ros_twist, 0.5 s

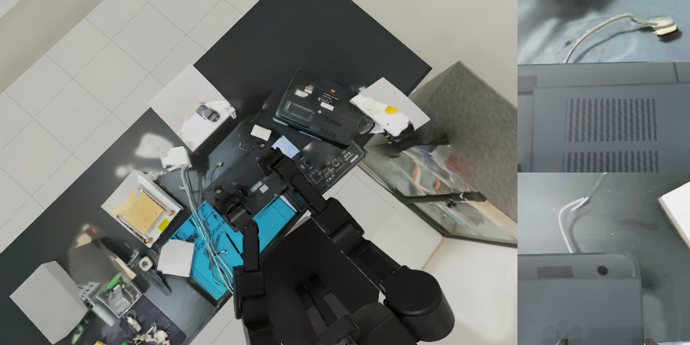R 567 -150 50, 60 15 -78, 13 -99 -9, 36. L 533 45 48, 66 0 -75, 7 -100 6, 85. Camera 404 -21 1194, 10 -7 -99, -58 -81 0

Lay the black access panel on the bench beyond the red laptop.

right_twist: {linear: {x: 0.001, y: 0.001, z: 0.002}, angular: {x: 0.00, y: 0.00, z: 0.00}}
right_gripper: {position: 0.035}
left_twist: {linear: {x: 0.002, y: -0.001, z: 0.001}, angular: {x: 0.00, y: 0.00, z: 0.00}}
left_gripper: {position: 0.084}
